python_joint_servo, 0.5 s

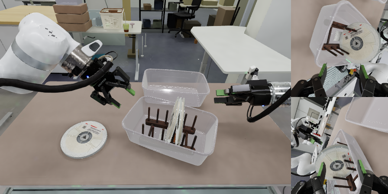R joints 12 -20 -31 -157 72 105 -74, 395 -283 169, 22 95 -23, 43 -31 -85, 67. L joints -31 -22 2 -144 -56 128 6, 350 60 189, -9 -71 -70, 7 -70 71, 70. Camera -83 6 544, 78 -3 -62, -2 -100 2
right.servo_j([0.214, -0.349, -0.535, -2.733, 1.251, 1.825, -1.291])
right.gripper.move(0.067)
left.servo_j([-0.535, -0.382, 0.026, -2.520, -0.974, 2.228, 0.105])
left.gripper.move(0.070)

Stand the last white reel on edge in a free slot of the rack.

right.servo_j([0.163, 0.261, -0.703, -2.267, 1.290, 1.374, -1.990])
right.gripper.move(0.000)
left.servo_j([-0.335, -0.400, -0.193, -2.608, -0.430, 2.310, -0.478])
